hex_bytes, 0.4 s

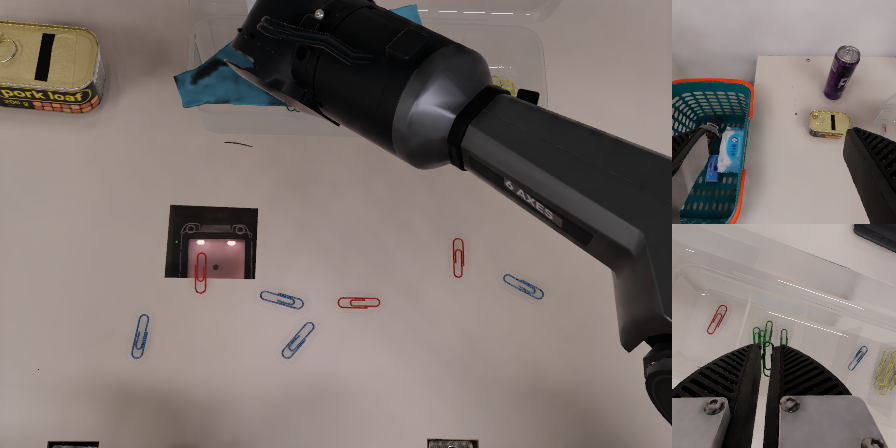R 17 616 348, 1 89 45, 95 -15 29, 6. L -303 360 203, -1 60 80, 100 -2 3, 94. Camera 699, 7 94 34, 100 -7 0

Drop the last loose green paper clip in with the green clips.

7C37E98D68058047FCFA6800800800800800800000
